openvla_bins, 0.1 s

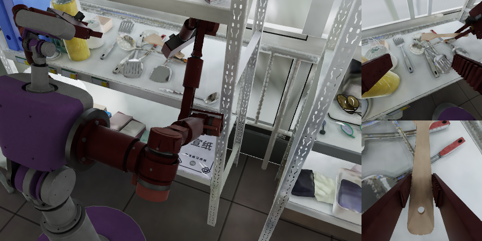R -25 -303 1418, -23 19 95, 77 -57 30, 29. L -360 -367 1289, 55 -4 83, 72 53 -45, 92. Base. Head 0 46. Camera 867, 0 -70 -71

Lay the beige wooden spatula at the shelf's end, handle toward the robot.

128 124 125 129 128 128 0 128 128 128 128 128 128 255 128 128 128 128 128
